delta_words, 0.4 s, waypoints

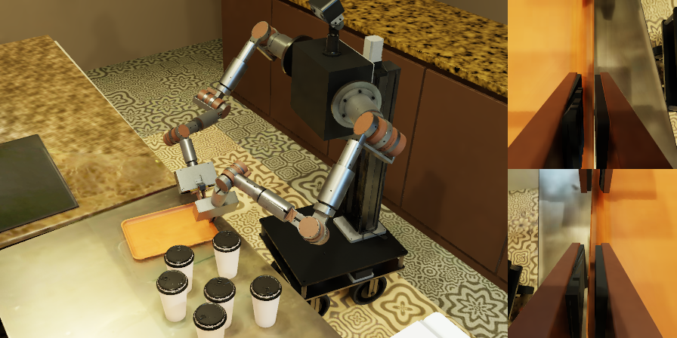R -182 1301 1673, 29 70 -65, -91 0 -41, 5. L -151 1305 1599, -20 87 46, 91 -1 41, 6. Base. Camera 1338, 0 56 83, 100 0 0

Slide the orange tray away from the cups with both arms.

R left 44 up 1 away 45 ccw 6 close 2 L left 36 away 49 ccw 6 close 5 B500500500
